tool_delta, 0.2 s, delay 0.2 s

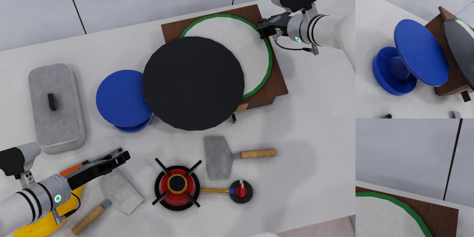R 197 897 546, -35 77 54, 84 1 54, 0. L -130 899 224, 61 59 53, 71 -70 -4, 51. Camera 1024, 0 94 33, 100 0 0

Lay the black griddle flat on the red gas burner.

R500501500 L511530528482515473501
